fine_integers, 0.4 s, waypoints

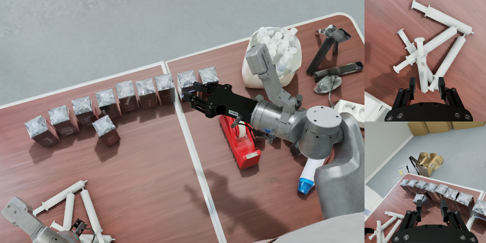R 433 -66 294, 68 67 -28, 54 -73 -42, 32. L 255 283 112, 21 12 -97, 62 -78 3, 39. Camera 144 56 1012, 31 -10 -94, -31 -95 0
43316,-6573,29387,-20521,-3300,-12658,3208,25511,28302,11204,-28968,-10197,-3711,3875

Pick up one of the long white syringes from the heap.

42872,-3628,29164,-19945,-3155,-12439,3156,23100,27624,9886,-27616,-11284,-4740,3823
